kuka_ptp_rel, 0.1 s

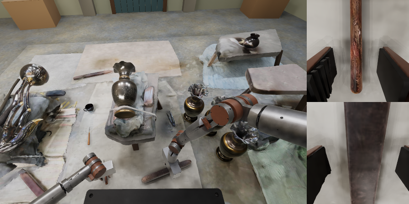R joints -30 109 91 44 -27 19 124, 428 -93 42, 0 0 -100, -94 -35 0, 61. L joints -78 -93 122 -90 8 81 -64, 391 286 23, 0 1 -100, 33 -94 -1, 37. Torso joints 19. Base. Camera 152 0 959, 66 0 -75, -1 -100 0

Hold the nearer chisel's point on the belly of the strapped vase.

R: PTP_REL {A1 -0.35, A2 -0.03, A3 0.18, A4 -0.77, A5 -0.01, A6 0.85, A7 -0.08}
R: GRIP(59.5)
L: GRIP(35.8)
